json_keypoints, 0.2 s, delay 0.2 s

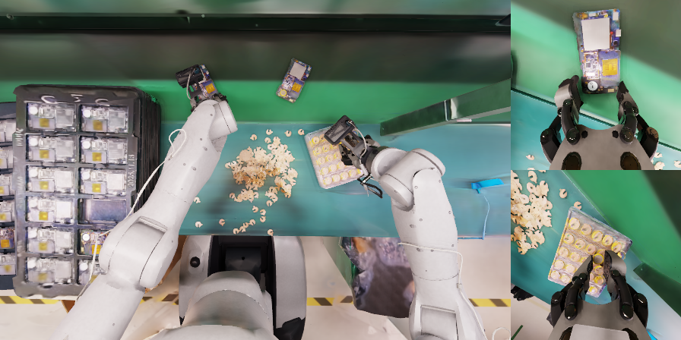R 426 -306 96, 34 26 -90, 71 -70 6, 18. L 568 92 6, 42 20 -88, 41 -91 -2, 64. Camera 367 -63 854, -2 1 -100, 1 -100 -1
{"right": {"points": [385.6, -337.8, 204.5, 412.5, -292.9, 94.8, 439.8, -319.8, 97.2]}, "left": {"points": [516.6, 67.1, 112.3, 584.7, 53.0, 5.8, 550.4, 130.2, 7.2]}}

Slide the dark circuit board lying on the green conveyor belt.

{"right": {"points": [385.5, -337.8, 204.4, 416.1, -296.5, 95.0, 436.0, -316.2, 96.8]}, "left": {"points": [512.9, 47.6, 119.7, 578.2, 40.1, 13.5, 550.0, 103.8, 14.5]}}
